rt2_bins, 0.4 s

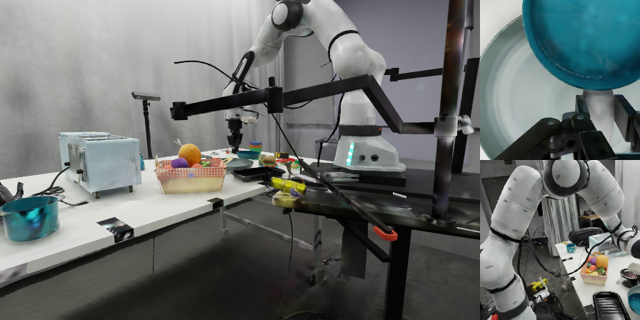R 576 -219 102, -2 1 -100, -1 100 1, 28. Camera -40 1002 310, 43 -89 -19, -90 -43 0

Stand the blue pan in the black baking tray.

0 76 182 129 128 129 219 255
